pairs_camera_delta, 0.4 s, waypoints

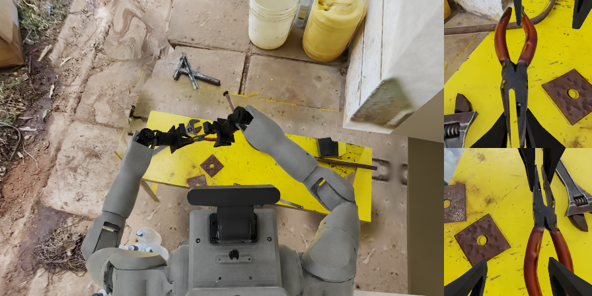R -30 -37 1367, -54 40 74, -16 -91 38, 58. L -135 -33 1404, 82 4 57, 22 90 -38, 16. Camera 1383, -1 -38 -93

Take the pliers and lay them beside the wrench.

R: position x=+24 y=+18 z=+3 rotation rx=-0.2 ry=+4.1 rz=+2.3 grip=+1 | L: position x=-149 y=-20 z=+40 rotation rx=+0.2 ry=-5.8 rz=-14.8 grip=-16
